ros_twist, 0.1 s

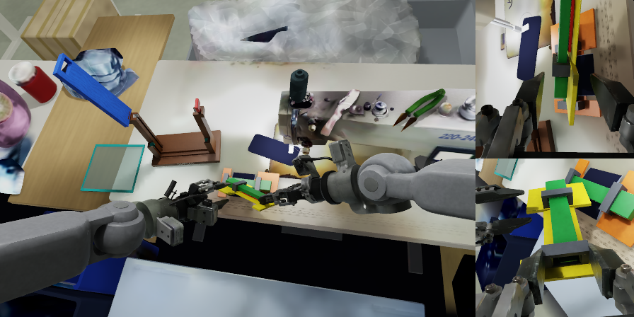R 417 68 116, 7 78 -62, 49 -57 -66, 42. L 428 175 115, 51 -52 -68, -74 14 -66, 44. Camera 154 -2 870, 44 18 -88, 8 -98 -16

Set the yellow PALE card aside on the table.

right_twist: {linear: {x: 0.000, y: 0.000, z: 0.000}, angular: {x: 0.00, y: 0.00, z: 0.00}}
right_gripper: {position: 0.000}
left_twist: {linear: {x: 0.008, y: -0.004, z: -0.012}, angular: {x: 0.00, y: 0.00, z: 0.00}}
left_gripper: {position: 0.045}
